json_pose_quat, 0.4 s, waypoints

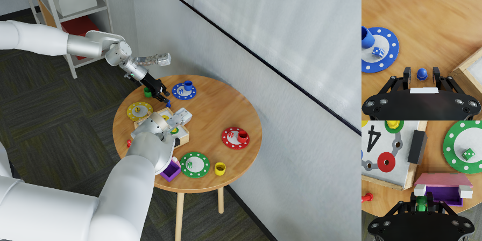R 468 -96 78, 23 28 -93, 27 -94 -21, 15. L 629 154 64, 53 -37 -77, -57 -82 0, 32. Camera 223 -614 911, 35 56 -75, 86 -51 2
{"right": {"position": [0.468, -0.096, 0.078], "rotation": [0.124, -0.976, -0.124, -0.132], "gripper": 0.015}, "left": {"position": [0.629, 0.154, 0.064], "rotation": [0.104, 0.897, -0.280, 0.326], "gripper": 0.032}}

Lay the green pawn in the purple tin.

{"right": {"position": [0.480, -0.104, 0.072], "rotation": [0.127, -0.980, -0.125, -0.090], "gripper": 0.000}, "left": {"gripper": 0.034}}
